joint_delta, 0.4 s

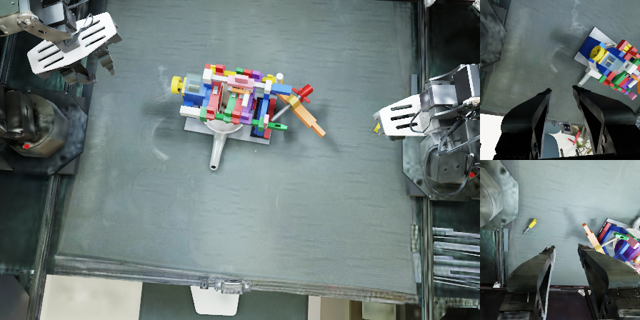R joints 5 -36 27 0 91 -99, -17 -274 266, -1 12 -99, -27 96 12, 28. L joints 16 -34 24 -1 89 -102, 50 262 270, 3 -17 -98, 46 -87 17, 25. Camera -272 -11 1031, 23 1 -97, 7 -100 0

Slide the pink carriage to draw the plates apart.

R500500500500500500501 L502489518511523533501
